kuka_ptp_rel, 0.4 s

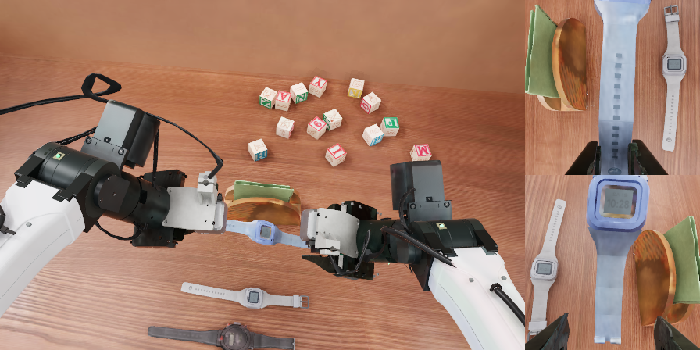R joints 10 84 56 -36 -43 -76, 302 -80 168, 20 72 -66, 96 -1 28, 48. L joints -15 86 71 -55 26 73, 301 94 195, 19 -50 -84, -98 -1 -22, 16. Camera 40 -17 805, 50 3 -87, 10 -99 2

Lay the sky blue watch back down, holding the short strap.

R: PTP_REL {A1 0.96, A2 0.31, A3 -0.40, A4 2.25, A5 0.64, A6 1.39}
R: GRIP(47.8)
L: GRIP(0.0)
